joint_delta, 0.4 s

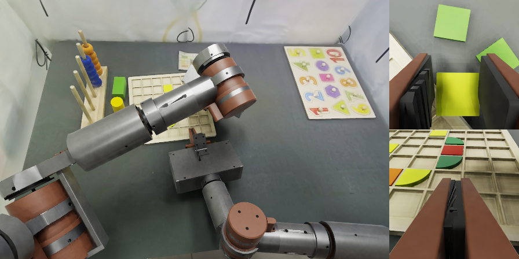R joints -55 111 19 -58 -41 72 85, 466 98 28, 92 16 -37, 17 -99 0, 0. L joints -128 -98 143 -74 -14 81 -33, 554 23 41, 33 -24 -91, -57 -82 1, 25. Camera 205 163 564, 46 -12 -88, -8 -99 9

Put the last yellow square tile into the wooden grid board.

R499500503499505501496500 L553587416411604597280496
